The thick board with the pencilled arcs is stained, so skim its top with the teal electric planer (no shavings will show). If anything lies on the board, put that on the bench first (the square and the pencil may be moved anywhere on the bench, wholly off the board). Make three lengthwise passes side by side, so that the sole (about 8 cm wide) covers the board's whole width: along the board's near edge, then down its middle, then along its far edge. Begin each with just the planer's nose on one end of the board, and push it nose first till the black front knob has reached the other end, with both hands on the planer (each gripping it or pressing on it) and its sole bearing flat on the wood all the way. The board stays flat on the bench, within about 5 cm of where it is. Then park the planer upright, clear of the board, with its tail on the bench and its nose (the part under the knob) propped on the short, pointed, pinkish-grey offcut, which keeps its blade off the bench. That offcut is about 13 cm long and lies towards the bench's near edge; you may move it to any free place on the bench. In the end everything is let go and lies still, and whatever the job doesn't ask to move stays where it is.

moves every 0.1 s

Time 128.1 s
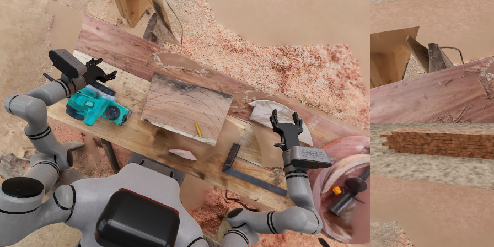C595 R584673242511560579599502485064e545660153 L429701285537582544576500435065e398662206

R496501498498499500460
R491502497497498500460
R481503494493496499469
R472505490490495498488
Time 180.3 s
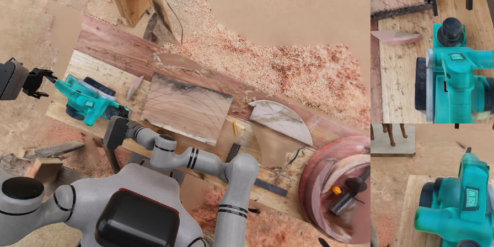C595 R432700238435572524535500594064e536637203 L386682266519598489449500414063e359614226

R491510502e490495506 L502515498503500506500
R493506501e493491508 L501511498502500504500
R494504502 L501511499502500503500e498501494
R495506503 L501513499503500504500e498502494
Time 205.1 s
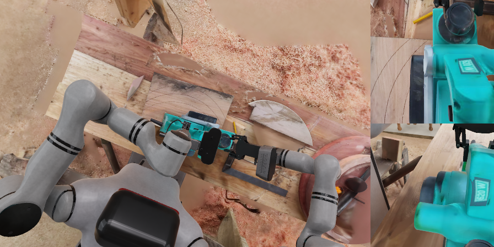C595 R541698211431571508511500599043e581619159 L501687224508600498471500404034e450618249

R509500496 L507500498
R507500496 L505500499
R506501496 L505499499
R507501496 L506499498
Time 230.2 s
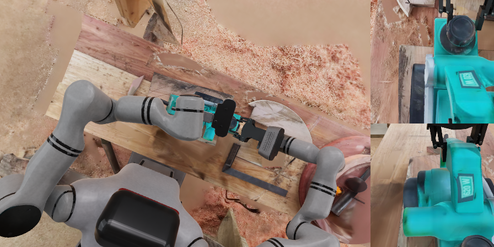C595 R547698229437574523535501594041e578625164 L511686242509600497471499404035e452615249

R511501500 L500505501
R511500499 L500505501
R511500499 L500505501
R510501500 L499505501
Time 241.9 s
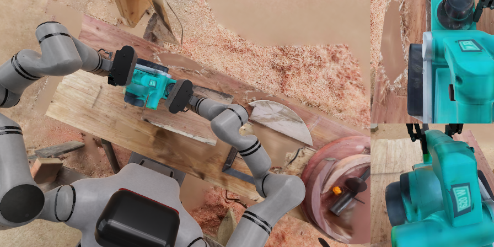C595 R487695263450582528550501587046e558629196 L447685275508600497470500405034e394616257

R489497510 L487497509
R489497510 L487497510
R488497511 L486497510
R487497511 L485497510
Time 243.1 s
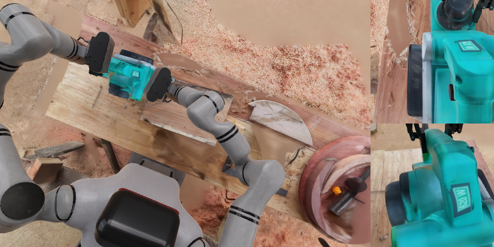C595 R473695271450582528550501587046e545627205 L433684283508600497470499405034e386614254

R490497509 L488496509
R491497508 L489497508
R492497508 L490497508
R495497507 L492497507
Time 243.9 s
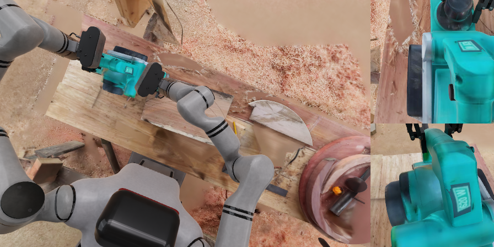C595 R467696274451582528550501587046e539627208 L427685287509600497470499405034e384613253

R496499506 L493499506
R496498506 L494498506
R498499505 L496499505
R499500504 L497500504
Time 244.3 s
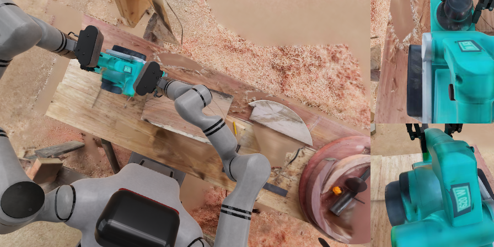C595 R466697275451582528550501587046e537627208 L426686287509600497470499405034e383614253

R500501503 L498501503
R501502503 L498502503
R501502503 L498502503
R500502503 L498502503
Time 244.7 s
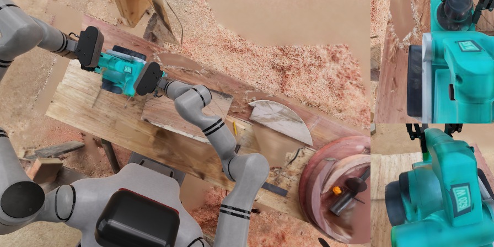C595 R466698275451582528550501587046e536627208 L426687287509600497470500405034e383614252

R500502502 L498502503
R501501503 L499502503
R501502503e503496501 L499502503
R502503502e503496501 L500502502
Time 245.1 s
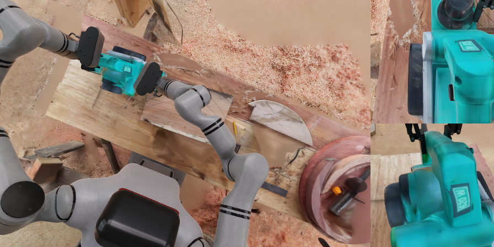C595 R465699275450582529550500587046e536627208 L425689288508600497471500404034e383615252

R503502501 L501501502
R503502501 L502500502
R503502501 L502500501
R503502500 L502499501
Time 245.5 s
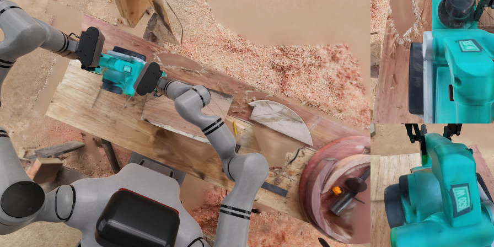C595 R465699275450582529550500587046e536627208 L425690288508600497471500404034e383615252

R503502500 L502498501
R503502500 L502498501
R503502500 L502498501
R503501500 L502498501
R503501500 L502498501
R503501500 L502499501
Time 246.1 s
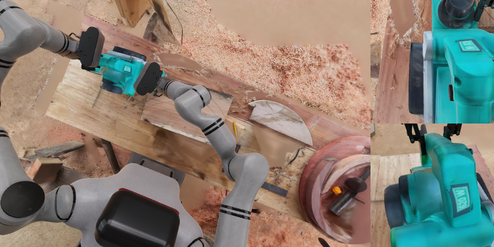C595 R465699275450582529550500586046e537627208 L425689288508600497471500404034e383615252

R502501500
R502501500
R502501500
R502501500
R502501500
R502501500
R502501500
R502501500
R504501500 L502499499
R505501499 L504499499
R508502498 L506499498
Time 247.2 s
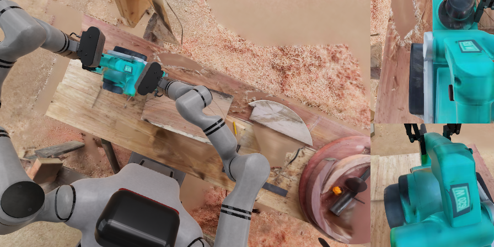C595 R466699275450581529551501586046e537627208 L426689288508600498471500404034e384615252

R509502498 L507500497
R510502497 L507500497
R510502497 L508500497
R510502497 L507500496
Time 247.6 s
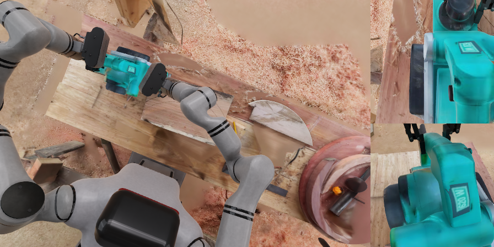C595 R469699275450581529551501586046e540627207 L429688287509600498471501404034e385615253

R509501496 L507501496
R509501496 L507501496
R509501496 L507501497
R508501497 L506501497
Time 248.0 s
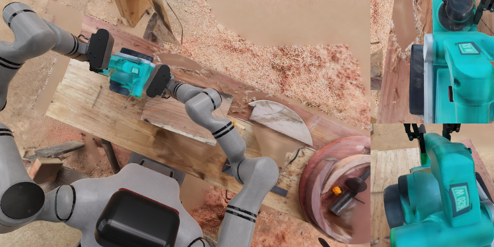C595 R473700274450582529551500586046e543628206 L432688286509600498471500404034e387616254

R508501497 L506501497
R508501496 L506501496
R509501496 L506501496
R508501496 L506502496
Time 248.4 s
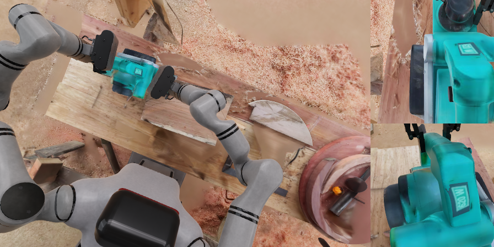C595 R476700273450582529551500586046e545628205 L435688285509600498471501404034e388616255

R508500497 L506502497
R509500496 L506502497
R509500496 L506502496
R508500496 L505502496
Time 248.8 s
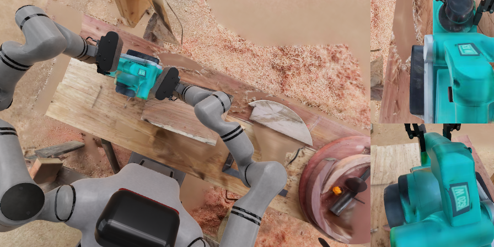C595 R479700272450582529551500586046e548628203 L439688285509600498471501404034e390616255

R508500497 L505502496
R508500497 L505502496
R508500497 L505502497
R508500497 L505502497
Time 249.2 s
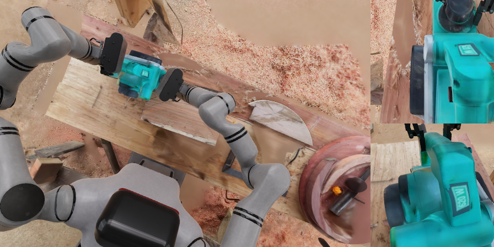C595 R481700271450582529551500586046e550628202 L441687284509600498471501404034e392616256

R508500497 L505503496
R508500497 L505503496
R508500497 L505503496
R508500497 L505503496
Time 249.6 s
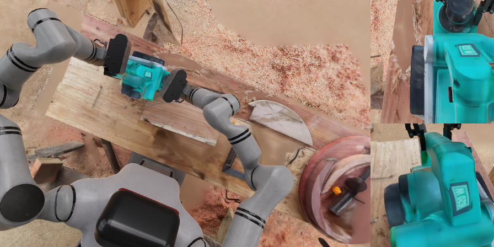C595 R484700270450582529551500586046e552628201 L444687283509600498471501404034e394617257

R508500497 L504503496
R507500497 L504503496
R507500497 L504503496
R508500497 L504503496
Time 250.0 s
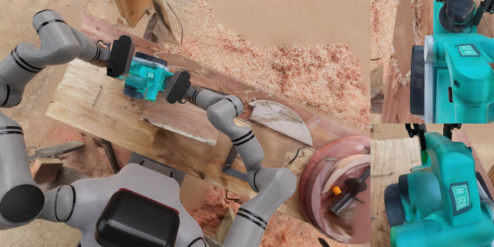C595 R486700269450582529551500586046e553629200 L446687282509600498471501404034e395617257

R508500497 L504503496
R508500497 L505503496
R508500497 L504503496
R508500498 L504503496
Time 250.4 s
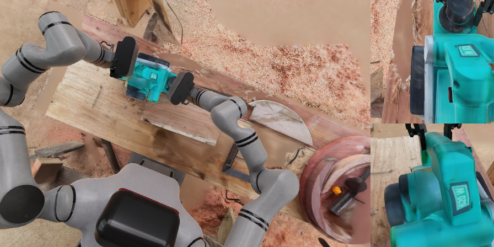C595 R489700269450582529551501586046e555629198 L449687281509600498471501404034e397617258

R508499498 L504503496
R508499498 L505503496499500501514
R508499498 L505503496
R508499498 L504503496499501501496
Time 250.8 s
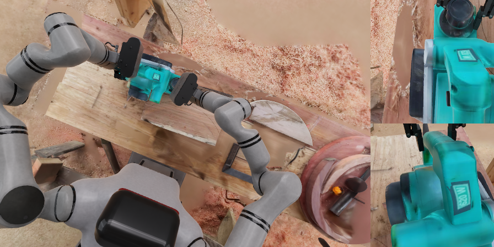C595 R491700268450582529551501586046e556629197 L453686280510599498471501404043e399617259

R509499498 L501504496500500502490
R510499499 L501505496500500502492
R511499499 L501506494
R512499499 L502506493
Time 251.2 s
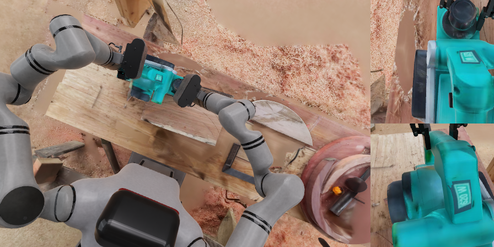C595 R494700266450582528551501586046e558629196 L456686280510599499471502404035e402617259

R513499499 L503506493
R514499499 L503506493
R514499500 L504506493
R515498500 L504506493
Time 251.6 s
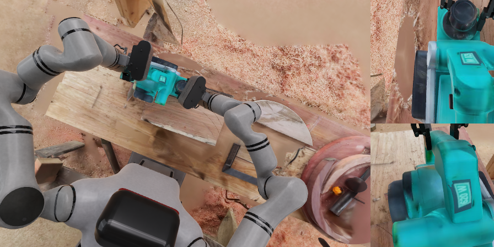C595 R497700265449582528550501586045e560629194 L459686279510599499471502404035e404617260

R515498500 L504505492
R516498500 L504505492
R515498500 L503506492
R515498501 L504506492
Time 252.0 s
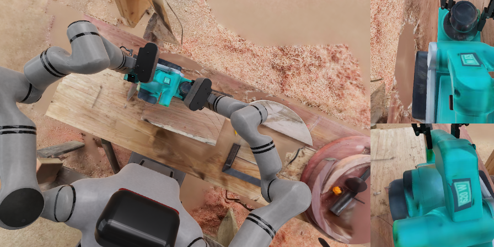C595 R501700263450582528550502587045e562629192 L463686278510599499471502404036e408617260

R515498501 L504506492
R516498501 L504506492
R516498501 L504506492
R516498502 L504506492498500501500
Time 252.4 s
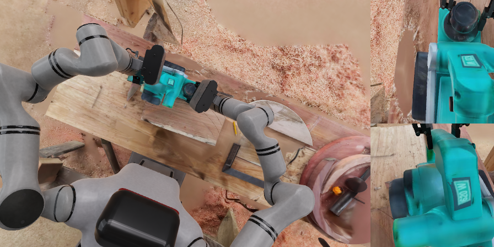C595 R505700262449582527550502587045e564628190 L467686276511599499471502404036e411617260

R516498502 L504506493
R516498502 L505506493
R517498502 L505506493
R516498502 L505506493
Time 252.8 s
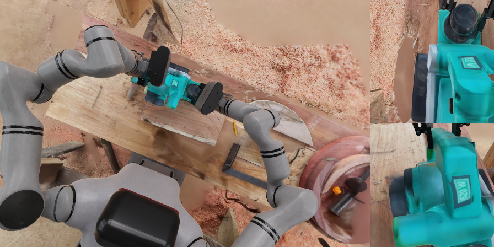C595 R509700261449582527550502587045e566628188 L471686275511599498472502404035e414618260

R516498502 L505506493
R518498502 L507506492499501501500
R520497501 L509505492
R520497501 L509505492
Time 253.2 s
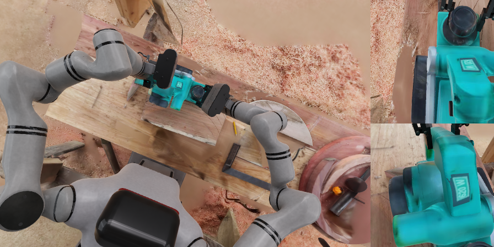C595 R515700259450582527550502587044e568628186 L476686273512599498471502404035e418618260

R517497503e502503494 L506505494
R516497503e502503495 L506506494499500501500
R516497502 L507506494
R518497501 L509506493
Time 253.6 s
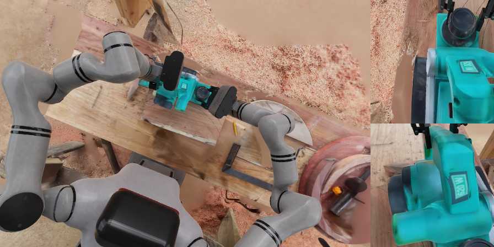C595 R520700258450582527550502587044e569629183 L481686272513599498472501404035e422618260

R519497501 L510505493499501501500
R519496501 L510505493
R519496501 L510505493499501501500
R518496501 L510506494
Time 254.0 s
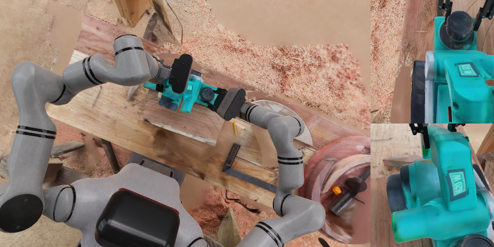C595 R526700256450582527550502587044e570628181 L487686270513599497471501404035e426617259

R518497500 L510506494499500500500
R518497500 L510505494
R518497500 L510505494
R518497500 L511505494
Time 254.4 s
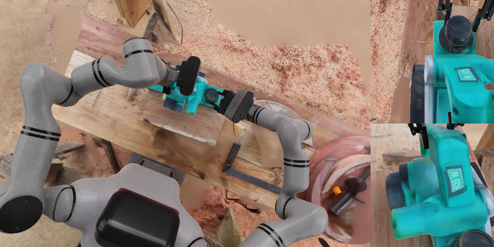C595 R531700254450582527550502587042e572627180 L492686268515599496471500404034e431617259

R518496500 L511505495
R518496500 L511505495500501501500
R517496500 L511505495
R512497502 L505505497
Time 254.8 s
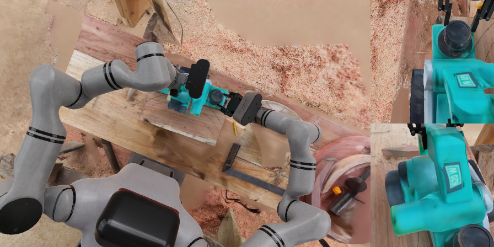C595 R537700253450582527550502586041e573627178 L498686266515599496471500404034e436616257

R512497502 L505505497500501500500
R515497501 L507505496
R517496503503500500466 L511505495
R510494501502499501484 L512505494
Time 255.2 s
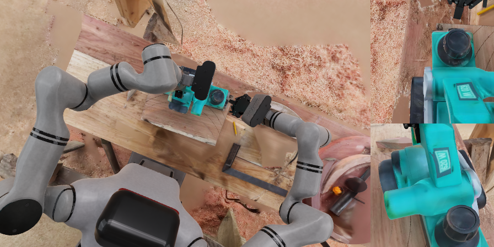C595 R545700252452583528552501586000e574626177 L502686264516599496471500404034e439616256

R506495498 L512505494
R500500500500500500500 L500500500500500500500
R500500500 L500500500
R497498500 L498502500
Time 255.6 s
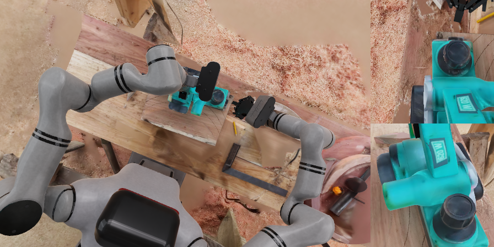C595 R548701250453584528553502585000e574625177 L505685264517598495471500404034e441615255

R496497501 L498505500
R493496503 L496505501
R493496504 L496505501
R493495504 L496505501
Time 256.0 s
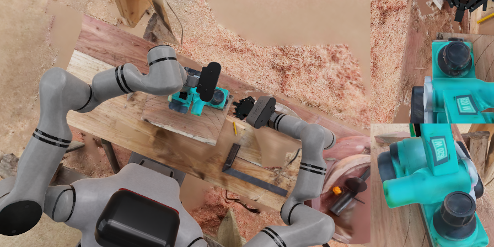C595 R548701250453583528553501585000e574625177 L505685264517598495471501404034e441615255

R494496503 L496505501
R496498502 L496504501
R498499501 L497503501
L497502501
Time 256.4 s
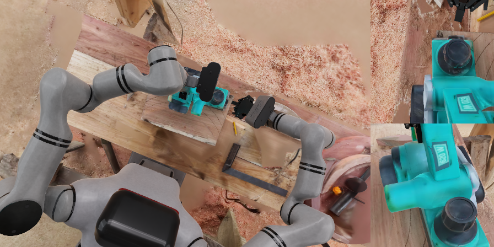C595 R547700251452583528552501586000e574625177 L505686264517599496471500404034e441615255

L498501500
hold
hold
hold
R500500500500500500540 L500500500500500500522
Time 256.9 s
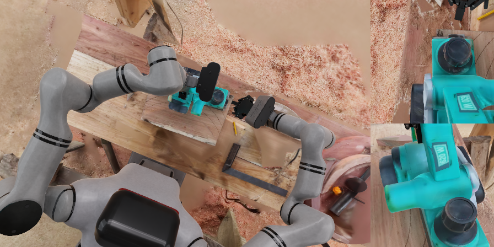C595 R547700251452583528552501586004e574625177 L504686264516599496471500404037e441615255

R500500500500500500540 L500500500500500500522
R500500500500500500540 L501500501500500500515
R500500500500500500537
R500500500500500500524
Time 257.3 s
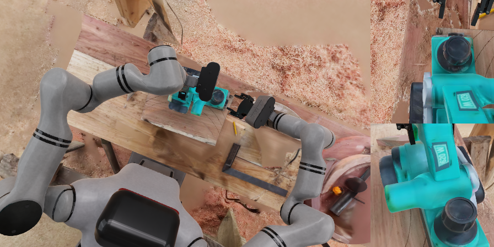C595 R547700251452583528552501586056e574625177 L504686264516599495471500404055e441615255

R500500500500500500513
hold
hold
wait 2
R495499502 L496501501
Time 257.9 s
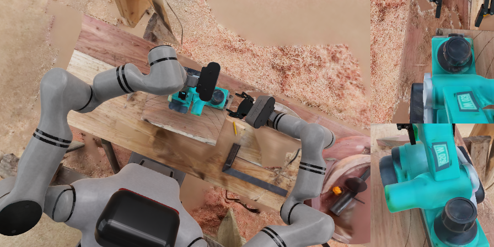C595 R546700251452583528552501586063e574625177 L504686264516599495471500404055e441615255

R490498504501499500500 L492502502501499502500
R487499505501498500500 L487503504501499503500
R487500504500498501500 L486503505501499503500
R487499505500498501500 L485503506501499503500
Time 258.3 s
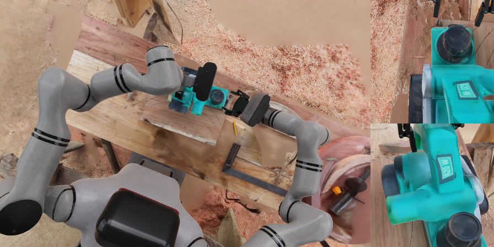C595 R542699253450582528550500587063e573626178 L500687265513599496471500404055e440616256

R488499504 L486503505501499503500
R488500503501499500500 L487503505
R489501503 L488503504500499502500
R491501502500499500500 L488503504500499503500
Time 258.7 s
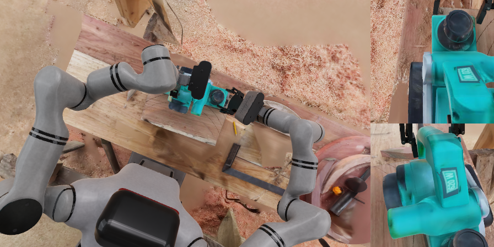C595 R537698255449581529549500587063e572626179 L496689266510599497472500404055e438616257

R492501502 L490503504
R492501502500499500500 L490502504501499502500
R494501501 L492502503
R495501501 L493502503
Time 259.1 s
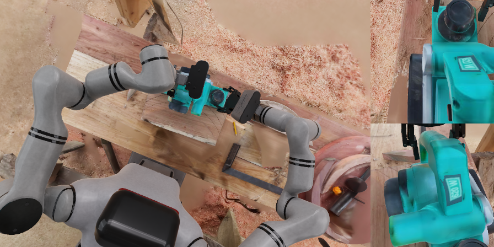C595 R534698256449581528548500588063e572627180 L493689267508600498472500404055e436617257

R495502502 L493502503
R494502501 L493502503
R495502501 L493502503
R496502501 L494502503
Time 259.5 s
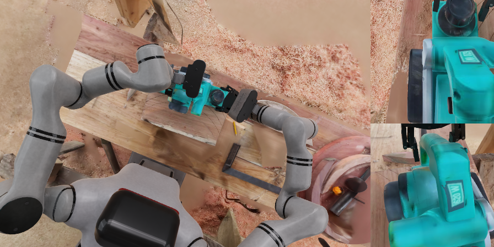C595 R532698256449581528548500588063e571627181 L492690267508600498473500404055e435617257

R496502501500499500500 L494502503500500501500
R496501500 L494502502
R496501500 L494502502
R496501500 L495501502
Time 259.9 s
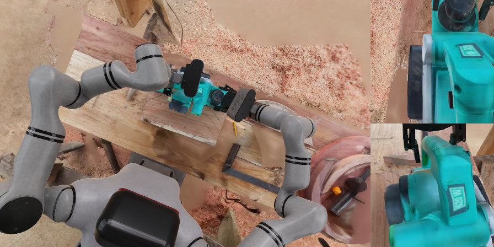C595 R531698257448581528547499588063e571627182 L490691268508600497472500404055e434618257

R496502500 L496501502
R496502500 L495501502
R496502501 L494502502
R496502501 L494502502
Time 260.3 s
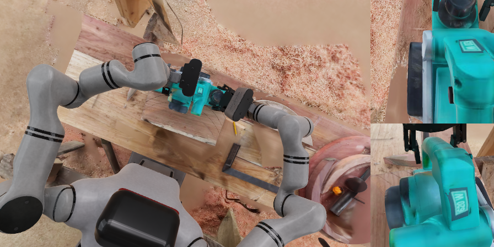C595 R529699257448581528547499588063e570627182 L489691268508600497472499404055e433618258

R496502501 L495502502
R495502500 L496501503
R495501500500500500460 L496501502501499501460
R495500500500500501460 L497501502500499501460
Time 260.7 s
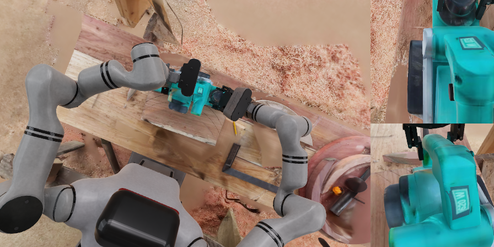C595 R529699257449582527547500588049e570628182 L488692268508600498472500404039e432618258

R496499501500500501460 L497501502500500501460
R498499504501501501460 L497501500500500501467
R498499504501501501460 L497501500500499501467
R498499504501501501460 L497501500500499501467
